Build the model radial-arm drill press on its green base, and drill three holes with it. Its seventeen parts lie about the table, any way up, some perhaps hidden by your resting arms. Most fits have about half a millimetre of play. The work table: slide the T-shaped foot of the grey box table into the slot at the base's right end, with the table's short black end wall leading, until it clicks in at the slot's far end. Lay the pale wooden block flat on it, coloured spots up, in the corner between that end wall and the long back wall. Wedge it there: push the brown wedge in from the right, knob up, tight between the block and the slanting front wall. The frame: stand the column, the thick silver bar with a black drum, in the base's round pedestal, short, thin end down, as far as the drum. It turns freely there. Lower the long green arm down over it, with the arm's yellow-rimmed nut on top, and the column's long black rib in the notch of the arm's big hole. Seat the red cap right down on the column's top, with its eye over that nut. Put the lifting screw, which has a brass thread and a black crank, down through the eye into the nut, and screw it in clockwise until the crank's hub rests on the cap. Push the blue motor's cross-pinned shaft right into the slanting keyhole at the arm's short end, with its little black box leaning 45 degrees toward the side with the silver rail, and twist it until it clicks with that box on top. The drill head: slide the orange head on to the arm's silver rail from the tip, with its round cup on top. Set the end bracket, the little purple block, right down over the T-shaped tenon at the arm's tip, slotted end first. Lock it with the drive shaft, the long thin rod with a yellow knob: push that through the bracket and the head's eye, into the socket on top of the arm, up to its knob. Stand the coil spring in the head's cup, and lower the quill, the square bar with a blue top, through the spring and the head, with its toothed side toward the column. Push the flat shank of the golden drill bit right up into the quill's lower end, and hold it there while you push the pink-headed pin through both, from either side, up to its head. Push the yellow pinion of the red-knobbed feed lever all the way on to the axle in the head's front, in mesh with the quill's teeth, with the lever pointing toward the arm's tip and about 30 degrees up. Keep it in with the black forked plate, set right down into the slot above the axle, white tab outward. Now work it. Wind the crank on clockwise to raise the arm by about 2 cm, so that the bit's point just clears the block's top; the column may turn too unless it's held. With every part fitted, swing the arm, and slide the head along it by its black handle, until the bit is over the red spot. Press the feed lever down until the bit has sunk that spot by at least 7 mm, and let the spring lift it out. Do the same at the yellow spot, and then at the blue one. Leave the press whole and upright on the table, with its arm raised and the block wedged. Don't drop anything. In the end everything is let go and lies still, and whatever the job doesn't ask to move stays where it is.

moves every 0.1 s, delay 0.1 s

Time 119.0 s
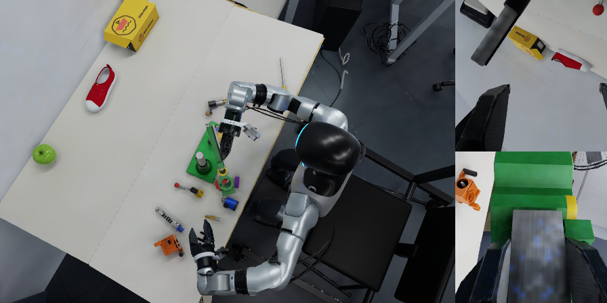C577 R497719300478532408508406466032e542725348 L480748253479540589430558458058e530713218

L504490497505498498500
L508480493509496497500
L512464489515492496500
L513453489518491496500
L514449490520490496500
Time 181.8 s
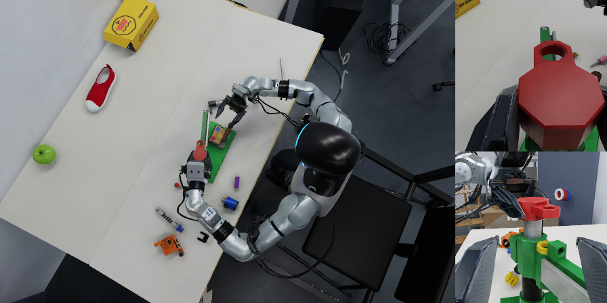C577 R499739334446478419416504555049e568743362 L477740310505528596600500494042e512733235

L500502500
L500502500499500499525
L500502500499500499525
L500502500499500499522
L500501500500500500505
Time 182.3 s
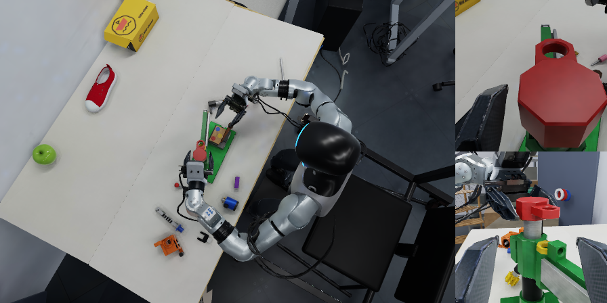C577 R499739334446478419416504555049e568743362 L477741310505529596600500495065e512733235

hold
hold
hold
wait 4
R500506506503503497484 L500497490
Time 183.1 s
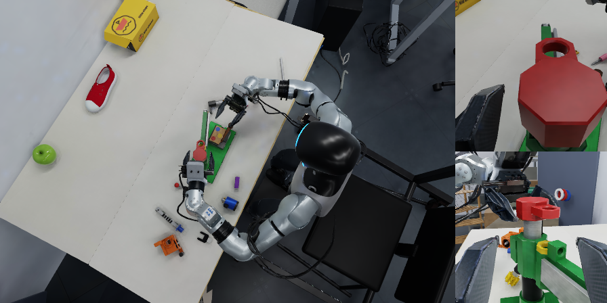C577 R499739334446478419416504555049e569743362 L477741310505528596600500495066e512733234

R501512511505506494484 L499495480
R501520517508509490490 L506489470499499500500
R501523520509510488500 L512484466498497499500
R500517516507508491500 L513485476
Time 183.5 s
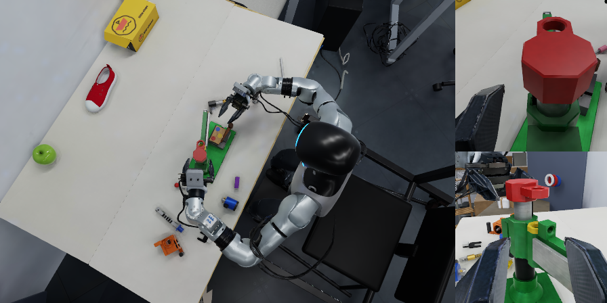C577 R500744339437490423422507562034e572741364 L478742300503533594600498498066e516729229

R500518516506508491500 L518483482498498500500
R500521518507509490500 L523485480496495499500
R500519517507508491500 L521486482495496500500
R500519518507509490500 L522478486498497501500
